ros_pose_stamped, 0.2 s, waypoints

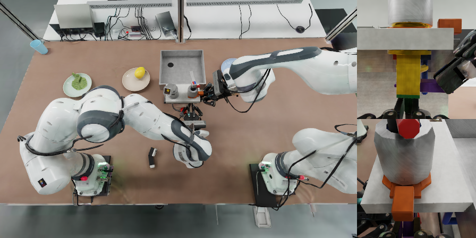R 338 -92 205, 1 75 -66, 100 1 2, 15. L 333 -45 166, 100 4 6, 4 -100 0, 10. Camera -54 20 937, 35 1 -94, -1 -100 -1
right_pose: {position: {x: 0.3377, y: -0.0918, z: 0.2045}, orientation: {x: -0.636, y: -0.652, z: -0.298, w: 0.286}}
right_gripper: {position: 0.0151}
left_pose: {position: {x: 0.3332, y: -0.0448, z: 0.1663}, orientation: {x: -0.686, y: -0.013, z: -0.727, w: 0.013}}
left_gripper: {position: 0.0099}

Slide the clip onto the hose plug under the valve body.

right_pose: {position: {x: 0.3378, y: -0.0918, z: 0.2045}, orientation: {x: -0.635, y: -0.652, z: -0.298, w: 0.287}}
right_gripper: {position: 0.0036}
left_pose: {position: {x: 0.3329, y: -0.0463, z: 0.1702}, orientation: {x: -0.682, y: -0.009, z: -0.731, w: 0.008}}
left_gripper: {position: 0.0000}
